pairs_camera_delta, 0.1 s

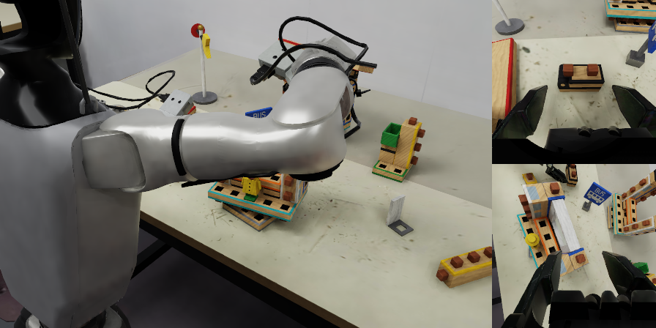R 78 -80 732, -18 33 93, 68 -64 36, 50. L -109 -61 1001, 55 4 84, 78 35 -52, 80. Camera 541, 0 -83 -55

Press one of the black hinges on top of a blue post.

R: position x=+0 y=+0 z=+0 rotation rx=+0.0 ry=-0.1 rz=+0.0 grip=+1 | L: position x=+0 y=-1 z=-1 rotation rx=+0.3 ry=+0.1 rz=+0.0 grip=+1
